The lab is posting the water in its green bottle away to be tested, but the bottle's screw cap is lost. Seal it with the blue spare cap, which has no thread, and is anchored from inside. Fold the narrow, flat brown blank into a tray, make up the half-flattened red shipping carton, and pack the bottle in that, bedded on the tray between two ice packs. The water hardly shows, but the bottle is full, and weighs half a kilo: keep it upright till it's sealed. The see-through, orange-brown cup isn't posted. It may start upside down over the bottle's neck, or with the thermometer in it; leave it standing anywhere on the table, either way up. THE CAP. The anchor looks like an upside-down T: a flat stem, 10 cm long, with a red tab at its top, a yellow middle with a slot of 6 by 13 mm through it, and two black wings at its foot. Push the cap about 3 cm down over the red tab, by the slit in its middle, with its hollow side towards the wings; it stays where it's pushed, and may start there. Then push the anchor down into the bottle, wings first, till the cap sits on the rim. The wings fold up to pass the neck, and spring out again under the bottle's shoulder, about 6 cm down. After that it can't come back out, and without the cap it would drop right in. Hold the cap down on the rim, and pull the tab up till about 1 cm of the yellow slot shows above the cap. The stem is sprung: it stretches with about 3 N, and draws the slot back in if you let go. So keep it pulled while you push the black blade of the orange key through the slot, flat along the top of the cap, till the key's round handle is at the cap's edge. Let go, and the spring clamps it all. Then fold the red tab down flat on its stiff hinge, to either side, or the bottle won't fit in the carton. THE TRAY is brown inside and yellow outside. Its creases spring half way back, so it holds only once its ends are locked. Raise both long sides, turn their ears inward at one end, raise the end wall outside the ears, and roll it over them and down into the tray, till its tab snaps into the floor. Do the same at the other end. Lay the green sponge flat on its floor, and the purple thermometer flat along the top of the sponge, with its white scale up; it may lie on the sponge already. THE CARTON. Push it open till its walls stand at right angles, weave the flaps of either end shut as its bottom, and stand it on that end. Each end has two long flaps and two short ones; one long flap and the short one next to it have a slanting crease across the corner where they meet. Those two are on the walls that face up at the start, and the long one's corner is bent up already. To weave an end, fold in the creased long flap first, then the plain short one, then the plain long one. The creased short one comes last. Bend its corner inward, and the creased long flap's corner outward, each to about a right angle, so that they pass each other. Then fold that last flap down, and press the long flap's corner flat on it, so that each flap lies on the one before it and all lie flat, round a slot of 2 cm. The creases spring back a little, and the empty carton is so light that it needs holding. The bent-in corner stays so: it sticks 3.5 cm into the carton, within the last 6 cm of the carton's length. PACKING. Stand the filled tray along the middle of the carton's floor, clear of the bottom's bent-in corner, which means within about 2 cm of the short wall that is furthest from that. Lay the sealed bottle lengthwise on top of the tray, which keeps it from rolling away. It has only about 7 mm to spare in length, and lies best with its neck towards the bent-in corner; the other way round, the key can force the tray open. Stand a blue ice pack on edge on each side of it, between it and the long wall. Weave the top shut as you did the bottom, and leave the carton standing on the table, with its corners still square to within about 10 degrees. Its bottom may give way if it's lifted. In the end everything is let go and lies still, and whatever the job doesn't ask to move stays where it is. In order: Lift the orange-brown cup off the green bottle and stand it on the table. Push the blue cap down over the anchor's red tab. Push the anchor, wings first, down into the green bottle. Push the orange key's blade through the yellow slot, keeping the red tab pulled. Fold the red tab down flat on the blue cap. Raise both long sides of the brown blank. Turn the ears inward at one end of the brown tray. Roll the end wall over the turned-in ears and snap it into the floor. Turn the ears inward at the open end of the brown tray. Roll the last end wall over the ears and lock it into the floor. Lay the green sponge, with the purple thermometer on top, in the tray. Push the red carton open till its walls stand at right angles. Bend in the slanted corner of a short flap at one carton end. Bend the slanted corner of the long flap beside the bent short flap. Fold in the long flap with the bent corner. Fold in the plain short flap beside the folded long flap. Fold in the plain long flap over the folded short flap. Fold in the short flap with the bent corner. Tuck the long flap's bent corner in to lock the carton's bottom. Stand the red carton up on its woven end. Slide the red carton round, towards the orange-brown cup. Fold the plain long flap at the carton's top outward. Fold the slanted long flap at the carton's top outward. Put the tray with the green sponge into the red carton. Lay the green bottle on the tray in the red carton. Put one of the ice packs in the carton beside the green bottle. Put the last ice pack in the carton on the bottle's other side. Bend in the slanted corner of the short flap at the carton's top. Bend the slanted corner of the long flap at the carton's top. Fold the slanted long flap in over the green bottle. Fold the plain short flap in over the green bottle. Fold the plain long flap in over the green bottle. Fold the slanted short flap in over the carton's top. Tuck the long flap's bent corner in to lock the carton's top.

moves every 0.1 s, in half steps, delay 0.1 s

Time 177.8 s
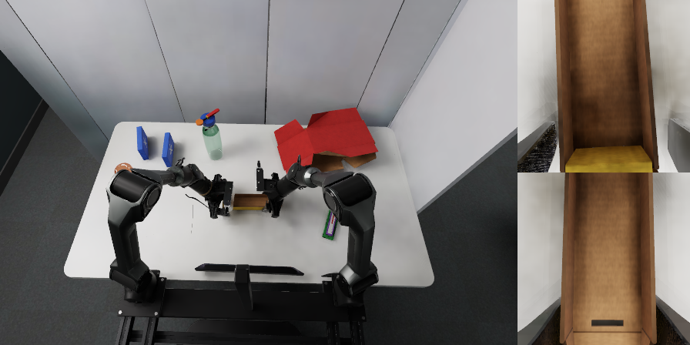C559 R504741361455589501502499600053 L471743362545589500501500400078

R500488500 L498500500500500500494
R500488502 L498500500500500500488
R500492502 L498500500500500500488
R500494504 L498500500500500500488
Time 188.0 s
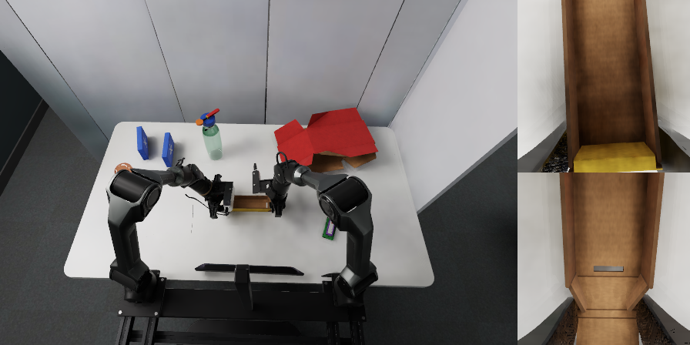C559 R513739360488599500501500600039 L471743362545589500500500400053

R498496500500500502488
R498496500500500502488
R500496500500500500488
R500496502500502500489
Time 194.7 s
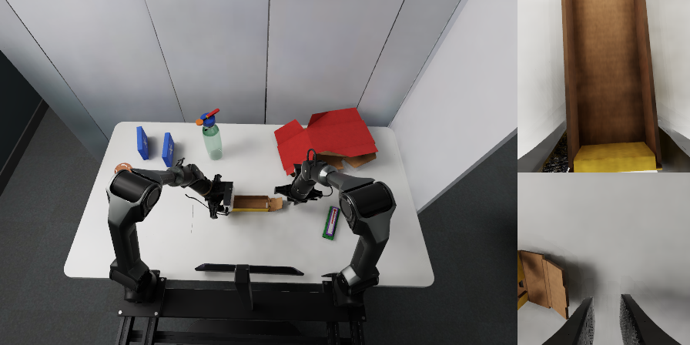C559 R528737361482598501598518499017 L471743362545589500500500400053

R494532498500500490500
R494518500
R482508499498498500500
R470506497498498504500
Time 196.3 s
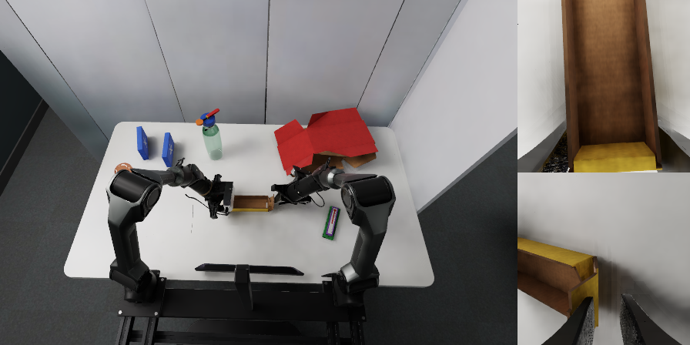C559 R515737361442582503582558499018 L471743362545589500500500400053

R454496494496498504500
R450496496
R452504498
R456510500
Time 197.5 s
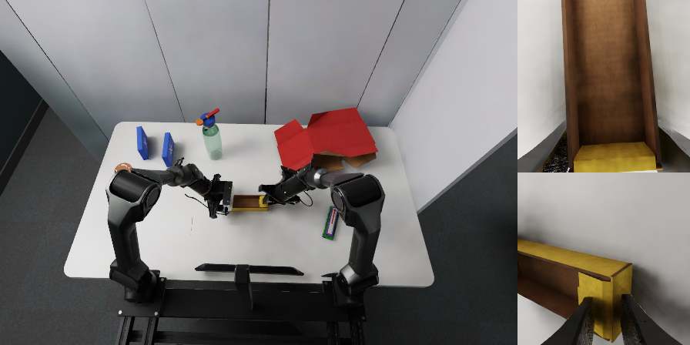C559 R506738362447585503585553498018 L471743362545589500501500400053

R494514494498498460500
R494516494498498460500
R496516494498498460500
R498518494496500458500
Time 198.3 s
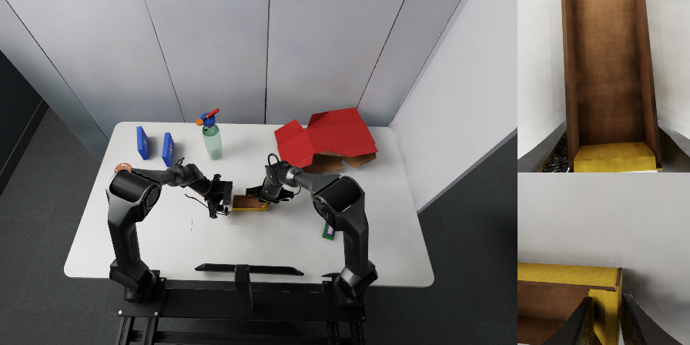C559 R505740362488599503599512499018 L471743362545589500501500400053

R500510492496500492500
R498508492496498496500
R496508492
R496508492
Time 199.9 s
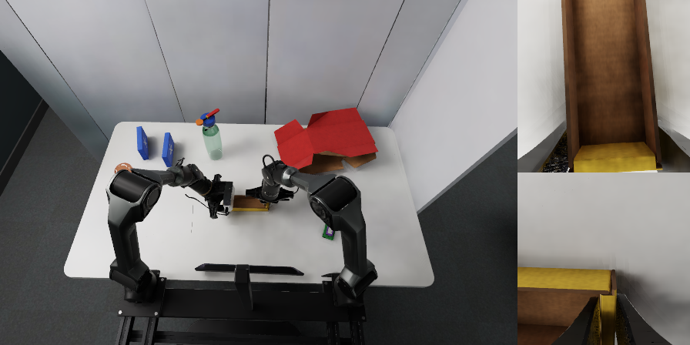C559 R507741362494600502600506499009 L471743362545589500500500400053

R498506494498500498495
R498506492496500498495
R500506492496500498495
R500506492496500498504
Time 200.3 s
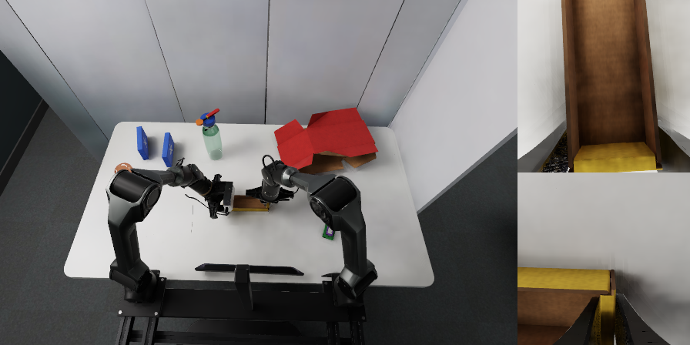C559 R507741362494600502600506499008 L471743362545589500500500400053

R498506492
R498506492
R498506492
R498504494
R498504494
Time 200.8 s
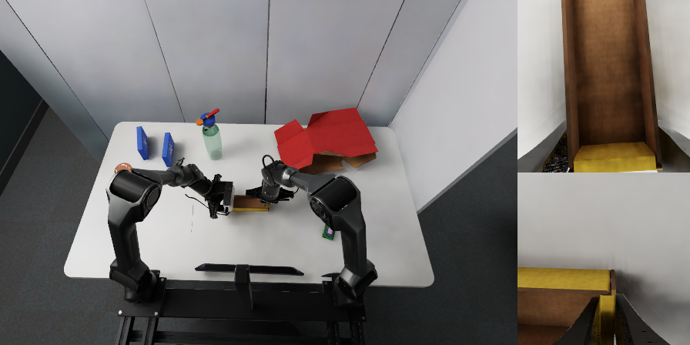C559 R507741362494600502600506499008 L471743362545589500500500400053

R498504494
R498504494
R498504494
R498504496
R500504496
R500504496
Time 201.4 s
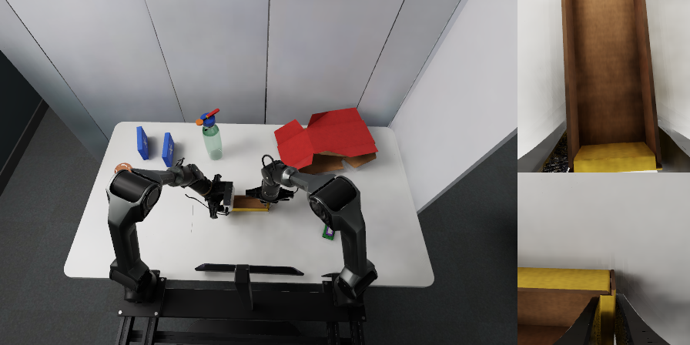C559 R507741362495600502600506499008 L471743362545589500501500400053

R500504496
R500504496
R500504496
R500504496
R500504496498500500514
R500504496498500500514
R500502498500500500509
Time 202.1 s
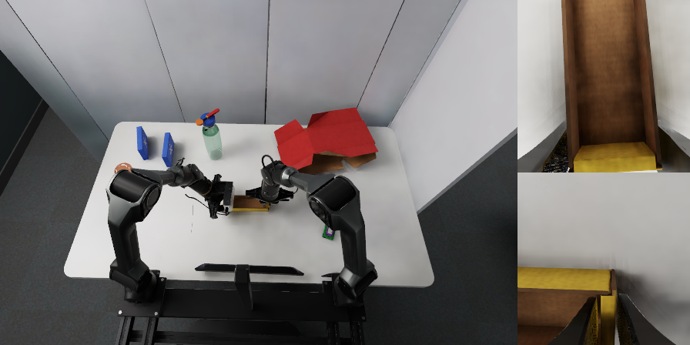C559 R507742361495600501600505499017 L471743362545589500501500400053

R500494502
R500492504
R502492506
R508450502
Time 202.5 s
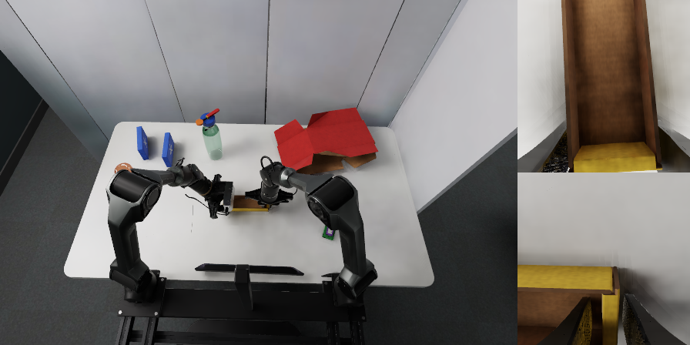C559 R507743360495600500600505499021 L471743362545589500501500400053

R514410497504502500500
R543394480510508498500
R566400467518514495500
R578422460522514493500
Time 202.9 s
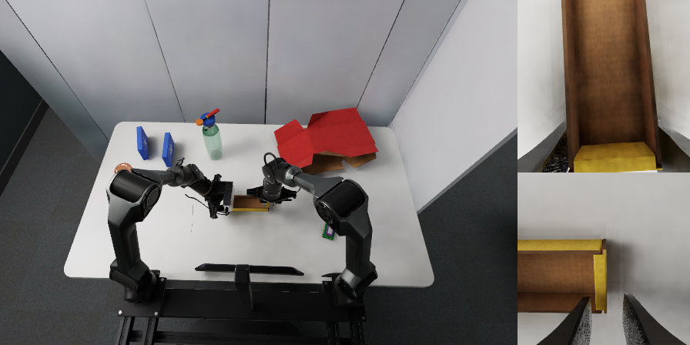C559 R510732357496600501600504496021 L471743362545589500501500400053

R580438460522514493500
R570446467520512495500
R567450469522512499500
R567452469524512501500
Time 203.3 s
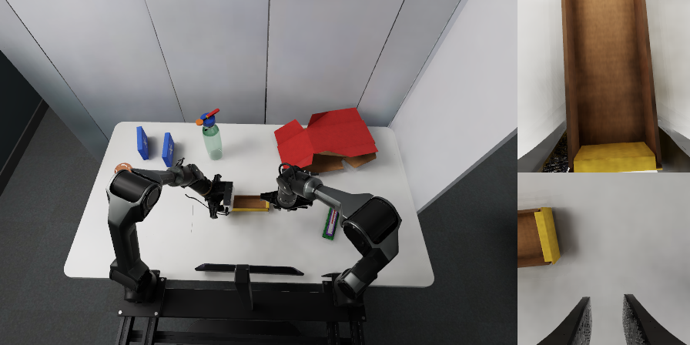C559 R522723349500600509599501487021 L471743362545589500501500400053

R567456471526512501500
R567472471524512499500
R569486469520512497500
R567496469518510495500
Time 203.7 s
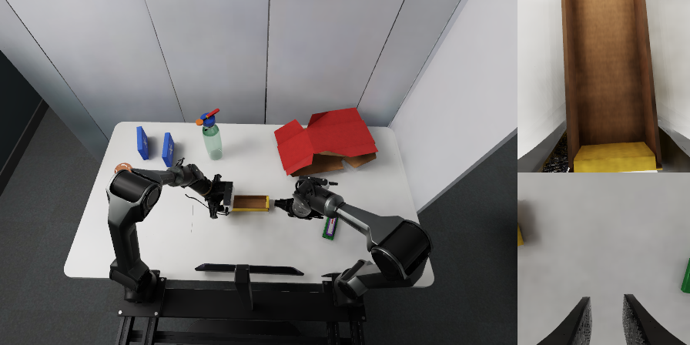C559 R533719341504598518598500480021 L471743362545589500501500400053

R567504469518510495500
R567508471518510497500
R561508473518510497500
R541504486514506499500
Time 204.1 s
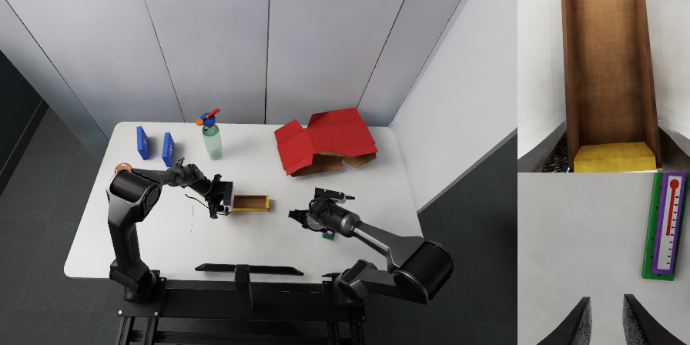C559 R544721333509597522596497472021 L471743362545589500501500400053

R534500492514506499500
R530500495514504501500
R530500493514504501500
R526500495514502501500
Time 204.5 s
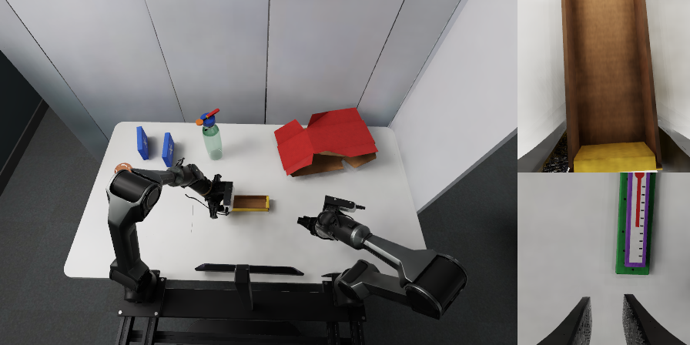C559 R551723329512596525595497468021 L471743362545589500501500400053

R520498497512502501500
R514496501512500501500
R512496503510500502500
R514496503510500502500
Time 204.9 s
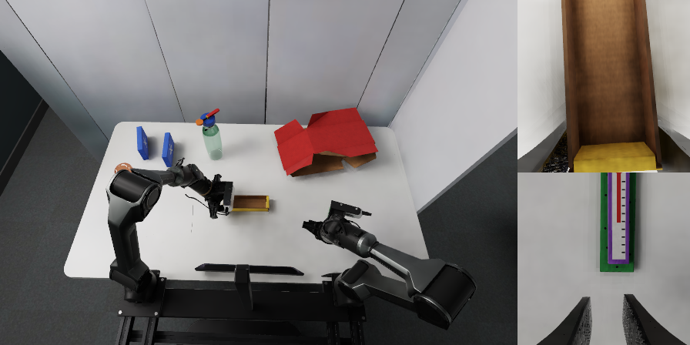C559 R554724327513595528594497465021 L471743362545589500501500400053

R514496501510500502500
R512496501510500502500
R508494506508498502500
R504494508508498502500
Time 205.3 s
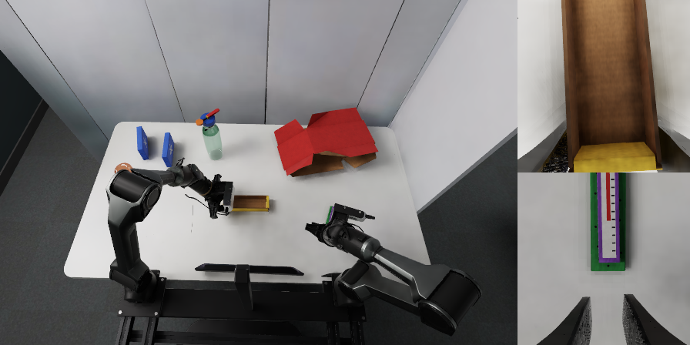C559 R556725325513595529593498464021 L471743362545589500501500400053

R502492510508496502500
R500492510506496502500
R501492512506496502500
R501492512506496502500
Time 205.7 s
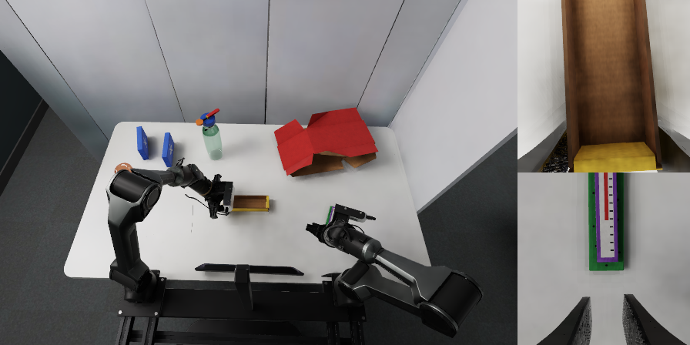C559 R557725325513595529593498464021 L471743362545589500501500400053

R498492510506498502500
R498492510508498502500
R498492510508498502500
R500492510506498502500
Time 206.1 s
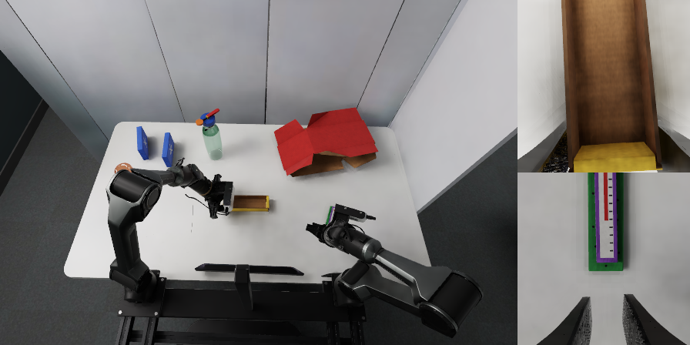C559 R557725325513595530593498464021 L471743362545589500501500400053

R500492510506496502500
R500492510506496502500
R498492510506496502500
R499492514508496502540
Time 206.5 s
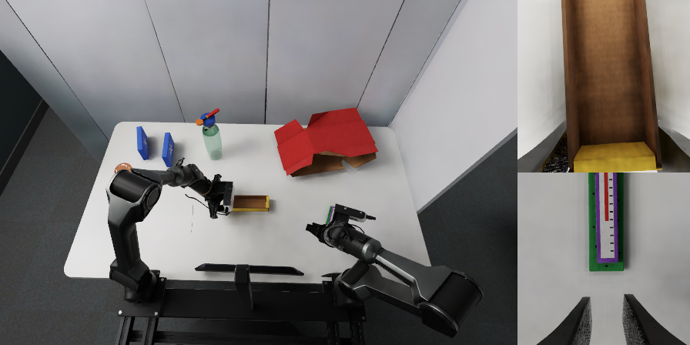C559 R557725325513595530593498464021 L471743362545589500501500400053

R497492518510494504540
R503520528510494504526
R510544532508496502507
R510552534508494502500
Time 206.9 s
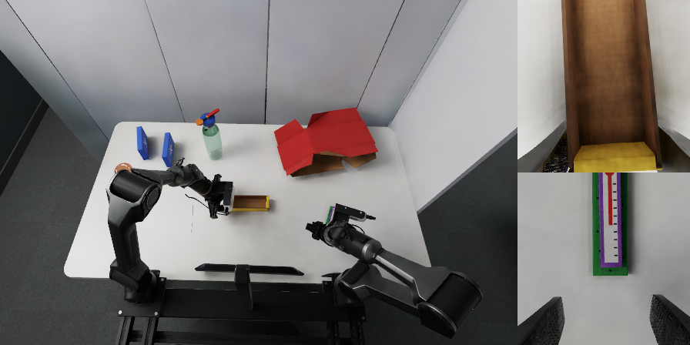C559 R557727327512594532593500464061 L471743362545589500501500400053

R507542528506494502500
R503532526506496504500
R503528522506496502500
R503526518
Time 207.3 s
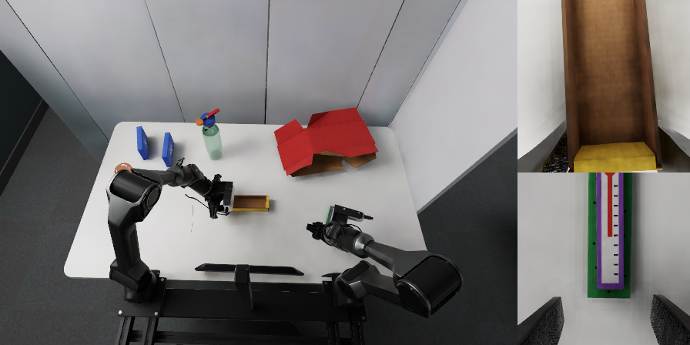C559 R558735330511594532594501466062 L471743362545589500501500400053

R501520516
R501516514
R501514514502498504500
R501514512
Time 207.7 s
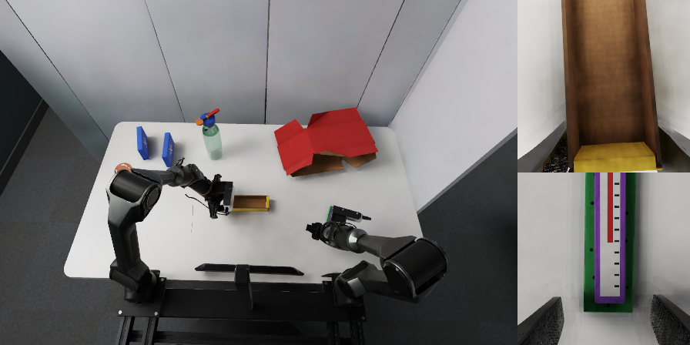C559 R559739331512594532594500466062 L471743362545589500501500400053

R500514510
R500514508
R500508506
R500502506
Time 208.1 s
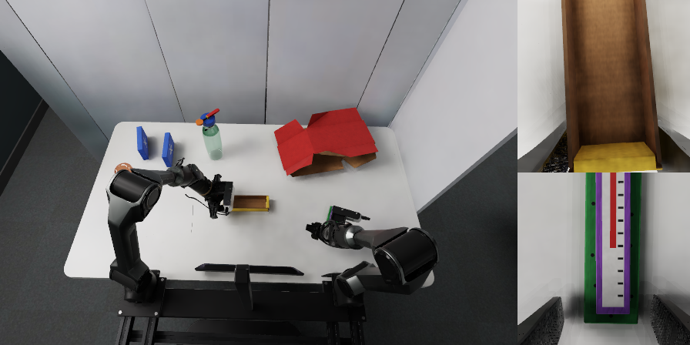C559 R559742332511594532594501466062 L471743362545589500501500400053

R500498504
hold
hold
hold
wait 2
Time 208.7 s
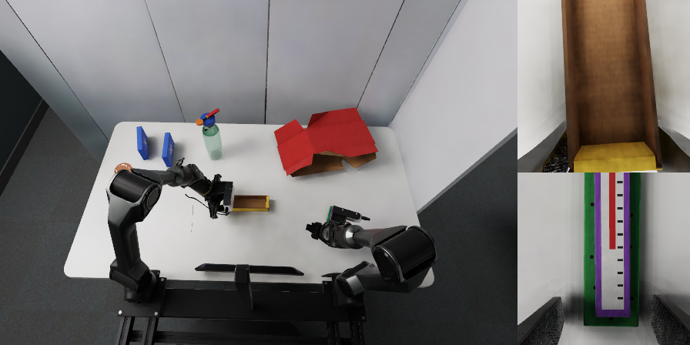C559 R559742332510594532594502465062 L471743362545589500500500400053

hold
R498498504
R498498504
hold
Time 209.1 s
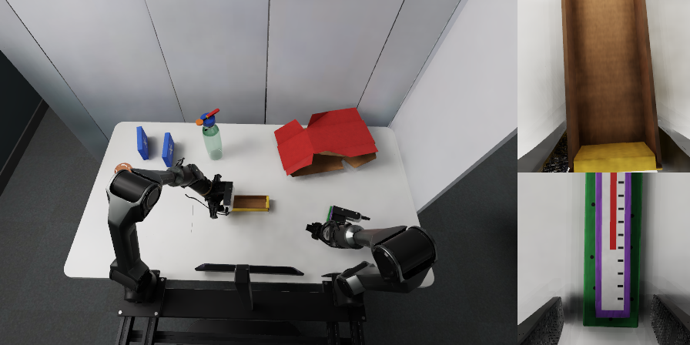C559 R559742332510594532594501467062 L471743362545589500500500400053

hold
R502500500500502500495
R506502498500504498495
R506502498500504498490
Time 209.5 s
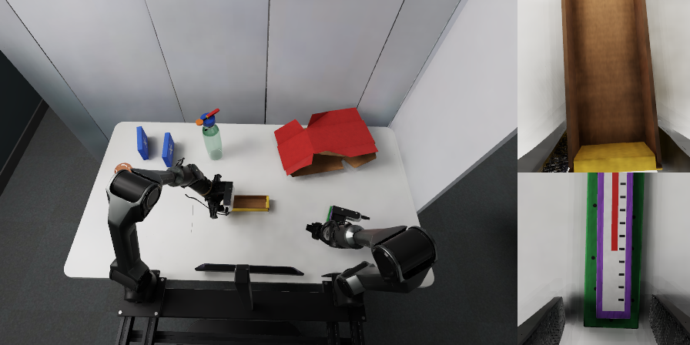C559 R559742332510594533594501467059 L471743362545589500500500400053

R504502498500504498490
R504502498498502498490
R504502498498500498490
R504502498498500496490
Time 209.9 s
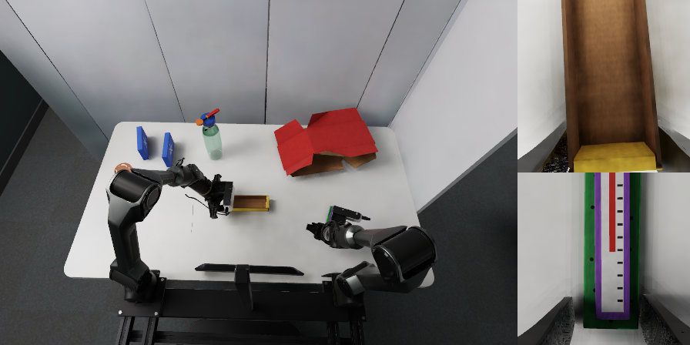C559 R559742332510594533594502466044 L471743362545589500500500400053

R504502498498502498490
R504502498498502498490
R504502498498502498490
R504502498498502498495
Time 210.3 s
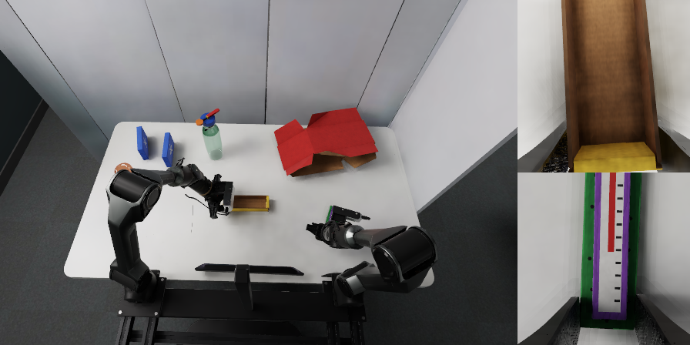C559 R559742332510594533594502467037 L471743362545589500500500400053

R504502498498502498495
R504502498498502498495
R504502498498502498505
R504502498
R504502498
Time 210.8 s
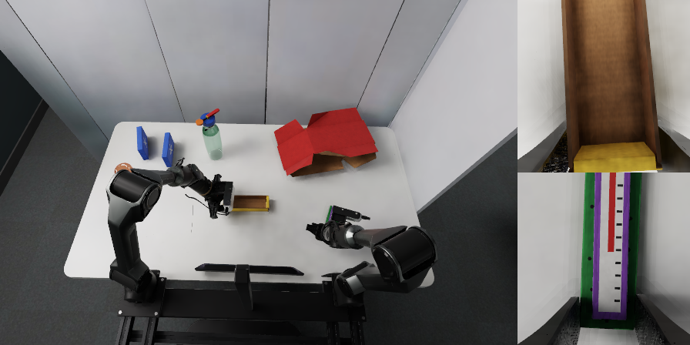C559 R559742332510594533594501467037 L471743362545589500500500400053

hold
hold
hold
R502474500
R502446500
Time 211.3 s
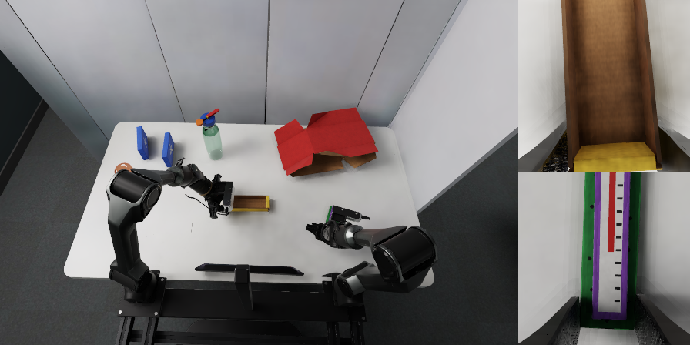C559 R559742332511594533594501467037 L471743362545589500500500400053

R484436507500486498500
R463438514500470500500
R449454525502456502500
R443468531502450502500
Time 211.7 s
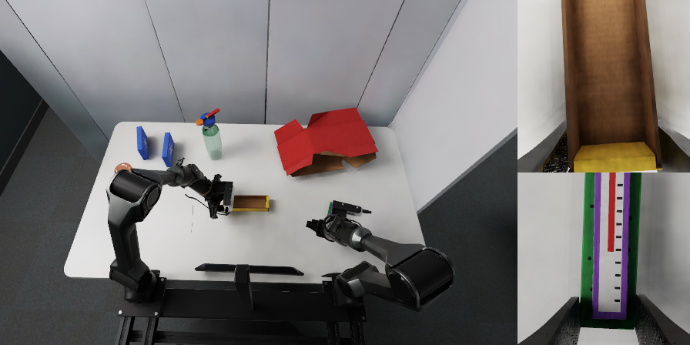C559 R558734333510594532596499473037 L471743362545589500500500400053

R439476531504448502500
R438480533504448502500
R436482533504448502500
R434482535504448504500
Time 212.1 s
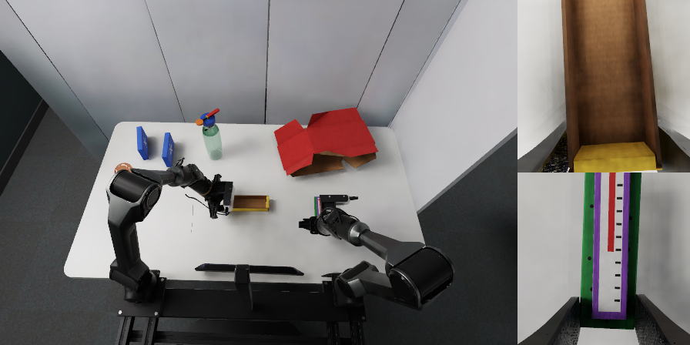C559 R550731337502595532600498500037 L471743362545589500500500400053

R434482535504448504500
R434482537506446504500
R432482537506448504500
R432482537506448504500
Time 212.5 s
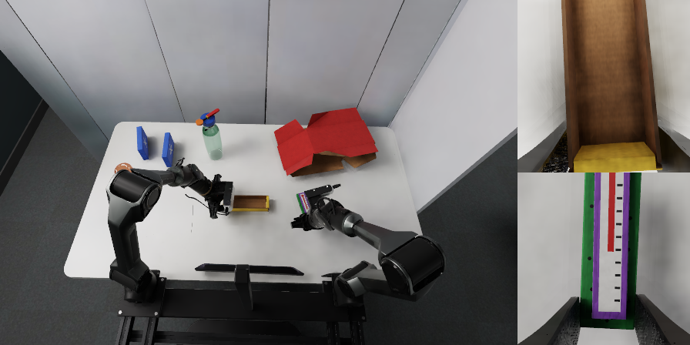C559 R542729341494595529596498527037 L471743362545589500500500400053

R434484537506448504500
R434486535506448504500
R434486535506448504500
R436486535506448504500
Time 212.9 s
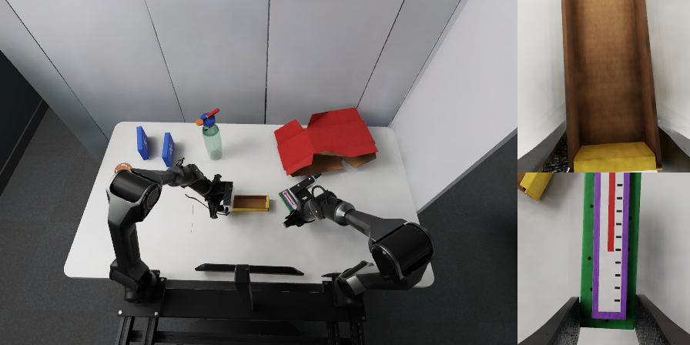C559 R532729345485596525585499553037 L471743362545589500500500400053

R438488533504448502500
R439490531504450502500
R439492529504450502500
R439494529504450502500
